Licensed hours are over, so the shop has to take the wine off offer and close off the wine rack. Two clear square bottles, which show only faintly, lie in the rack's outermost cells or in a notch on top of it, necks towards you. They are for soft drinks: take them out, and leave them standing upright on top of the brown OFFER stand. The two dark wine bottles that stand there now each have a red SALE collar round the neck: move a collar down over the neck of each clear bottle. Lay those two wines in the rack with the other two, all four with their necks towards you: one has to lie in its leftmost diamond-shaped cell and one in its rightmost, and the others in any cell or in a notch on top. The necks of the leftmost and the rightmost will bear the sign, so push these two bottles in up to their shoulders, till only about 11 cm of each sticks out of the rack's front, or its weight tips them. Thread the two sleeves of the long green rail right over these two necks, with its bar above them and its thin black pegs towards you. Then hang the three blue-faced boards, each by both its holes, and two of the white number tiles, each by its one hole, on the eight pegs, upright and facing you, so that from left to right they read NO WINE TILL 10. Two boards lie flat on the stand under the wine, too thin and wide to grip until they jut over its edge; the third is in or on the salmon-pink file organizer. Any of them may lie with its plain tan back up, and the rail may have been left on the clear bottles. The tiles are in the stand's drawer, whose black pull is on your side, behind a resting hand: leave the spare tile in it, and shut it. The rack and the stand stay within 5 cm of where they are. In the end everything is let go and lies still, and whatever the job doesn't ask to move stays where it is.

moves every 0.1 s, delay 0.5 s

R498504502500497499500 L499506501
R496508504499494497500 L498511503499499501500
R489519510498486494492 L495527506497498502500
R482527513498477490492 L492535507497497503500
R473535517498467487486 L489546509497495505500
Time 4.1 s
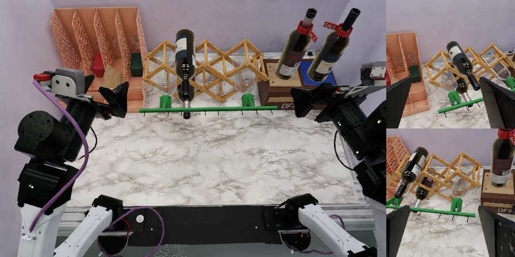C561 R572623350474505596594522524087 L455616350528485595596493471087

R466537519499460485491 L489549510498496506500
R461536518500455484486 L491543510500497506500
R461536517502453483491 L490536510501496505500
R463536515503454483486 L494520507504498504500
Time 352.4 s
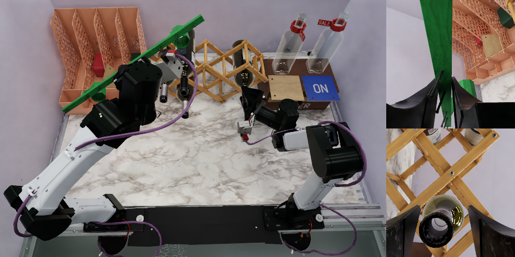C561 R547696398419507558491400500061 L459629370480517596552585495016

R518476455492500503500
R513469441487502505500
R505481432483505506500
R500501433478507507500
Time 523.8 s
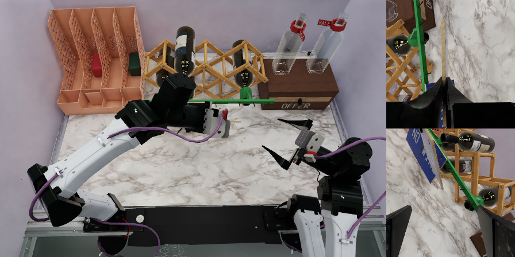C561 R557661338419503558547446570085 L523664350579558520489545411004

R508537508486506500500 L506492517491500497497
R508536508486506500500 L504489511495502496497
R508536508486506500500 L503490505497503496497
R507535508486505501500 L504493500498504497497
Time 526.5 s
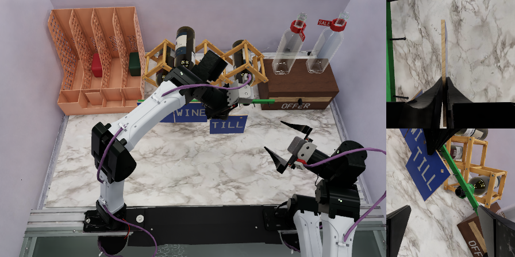C561 R560667340423508563547440565085 L532679362570572501500501400004

R502521503491502501500
R502521503491502501500
R503520503491502501500
R503520504491502501500 L501499504500499501497
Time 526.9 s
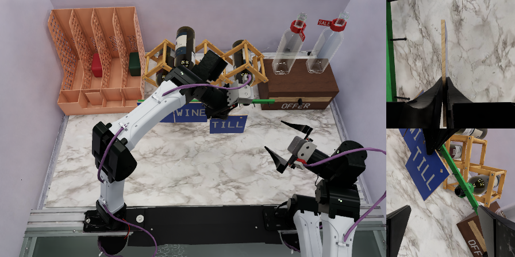C561 R560667340423508563547440565085 L532679362570572501499502400004

R503521504491502501500 L502499508500499502497
R502521503491502501500 L503500515500498504497
R502521503491502501500 L502504520500498507497
R503520503491502501500 L499510520499498507497
R503521504491503501500 L495514519500498506497
R503521504491502501500 L491517515499498506497
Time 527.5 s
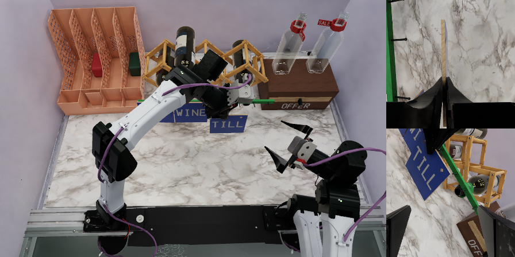C561 R560667340423508563547440565085 L533678363570571501499502400004

R502521503491502501500 L492513514501498504497
R503521503491502501500 L495508511502499503497
R503521503491502501500 L497506508
R503521504491502501500 L498504505
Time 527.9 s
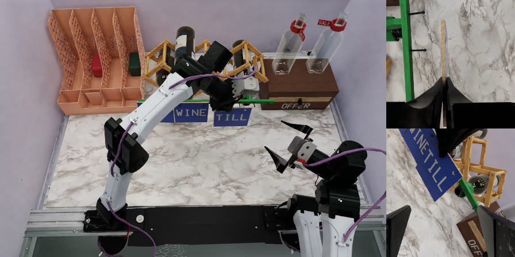C561 R560667340423508563547440565085 L535679369568573501499501400004

R502521503491502501500 L498503504
R502521503491502501500 L498503503
R503521503491502501500 L498502503
R503521504491502501500 L498502503
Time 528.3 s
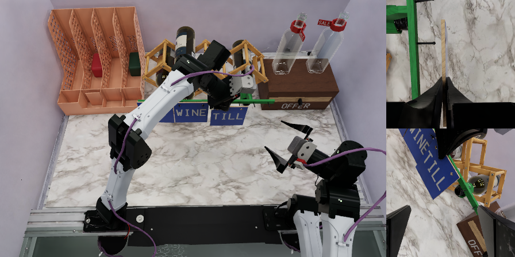C561 R560667340423508563547440565085 L534682372567574501500501400004

R503521504491502501500 L498503503
R502520503491502501500 L497503503
R502520503491502501500 L497504503
R503521503491502501500 L497504502
R503521504491503501500 L497504503
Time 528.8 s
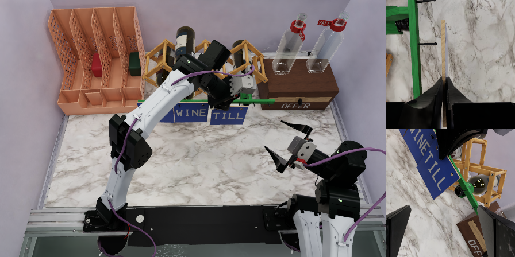C561 R560667340423508563547440565085 L534681372567574501500502400004

R503520504491502501500 L497504503
R502521503491502501500 L497504503
R503520503491502501500 L497504503
R503520503491502501500 L497504503
R503521504491502501500 L497504502
R502521503491502501500 L497504502
R502521503491502501500 L498503502
R503520503491502501500 L498503501
R503521504491502501500 L498503501
R503521504491502501500 L499503501
R502521503491502501500 L499503501
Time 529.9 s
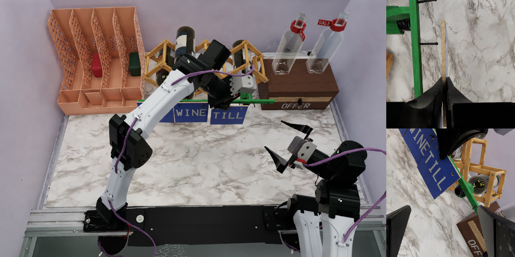C561 R560667340423508563547440565085 L534681372567575501500502400004

R502521503491502501500 L499503501
R503521503491502501500 L499503501
R503521504491502501500 L499503501
R503521504491502501500 L499503501
R502520503491502501500 L499503501
R502521503491502501500 L499503501
R503521503491502501500 L499503501
R503521504491503501500 L499502501
R503521504491502501500 L499502500
R502520503491502501500 L499502500
R503520503491502501500
R503521503491502501500
R503521504491502501500 L499503501
